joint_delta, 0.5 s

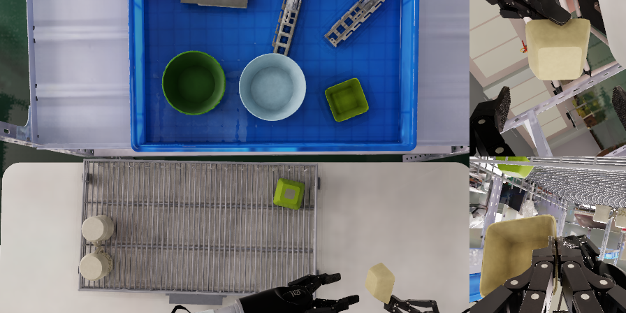R joints 28 -43 -49 49 -12 -62 113, 320 -118 164, 48 80 -37, -88 43 -22, 2. L joints -48 63 40 -29 42 78 157, 344 -40 200, 24 -95 -19, 36 27 -89, 82. Camera 542 163 1366, 6 4 -100, 3 -100 -4

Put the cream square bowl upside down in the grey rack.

R499501502503503499499498 L497504500508500502500501
